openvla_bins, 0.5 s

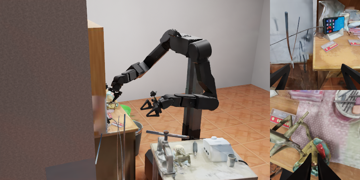R -172 86 1998, -30 95 -10, -60 -11 79, 11. L 63 136 1700, -89 43 -17, -33 -34 88, 99. Camera 815, 0 -94 -34

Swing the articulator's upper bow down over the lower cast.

135 91 119 129 121 126 26 128 128 128 128 128 128 253
